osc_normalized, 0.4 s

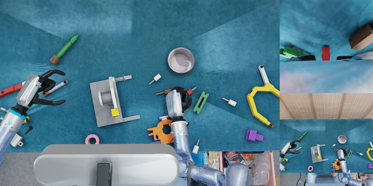R 417 -221 30, 40 -54 -74, 81 59 0, 42, tips -18 90 122, -34 120 144, -35 76 91, -47 74 74, -61 70 60. L 395 223 270, 4 -98 -17, 96 0 27, 79, tips 14 79 137, 30 142 150, 31 83 91, 43 84 73, 56 79 58. Camera 235 -33 1152, 16 0 -99, 1 -100 0

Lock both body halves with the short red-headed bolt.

[0.019, -0.024, -0.026, 0.002, 0.008, -0.008, 1.00, 0.030, 0.042, -0.085, 0.010, -0.095, -0.036, 0.000, 0.000, 0.000, 0.000, 0.000, 0.000, 0.000, 0.000, 0.000, 0.000, 0.000, 0.000, 0.000, 0.000, 0.000, -0.64, 0.000, 0.000, 0.000, 0.000, 0.000, 0.000, 0.000, 0.000, 0.000, 0.000, 0.000, 0.000, 0.000, 0.000, 0.000]
